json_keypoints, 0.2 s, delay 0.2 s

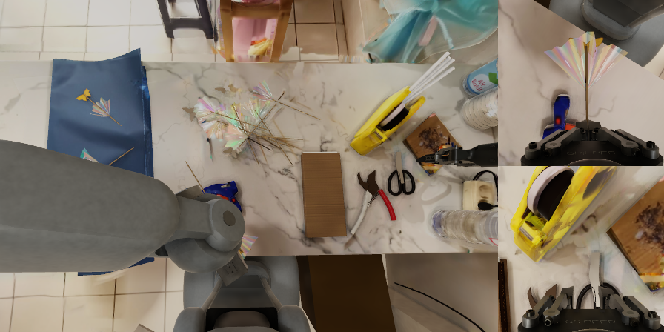R 405 -485 112, 10 20 -97, -5 -98 -21, 30. L 256 52 111, -1 -1 -100, -53 85 0, 2. Camera 295 2 720, 15 -3 -99, 0 -100 3
{"right": {"points": [393.5, -509.0, 229.0, 406.8, -460.8, 117.1, 404.2, -509.3, 107.0]}, "left": {"points": [256.7, 52.9, 230.9, 250.1, 61.2, 110.8, 261.8, 42.7, 110.9]}}

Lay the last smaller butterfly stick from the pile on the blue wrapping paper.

{"right": {"points": [389.6, -492.9, 228.0, 402.3, -430.8, 118.6, 399.8, -508.9, 103.0]}, "left": {"points": [262.3, 69.7, 229.9, 255.0, 77.1, 109.9, 265.4, 60.0, 109.9]}}
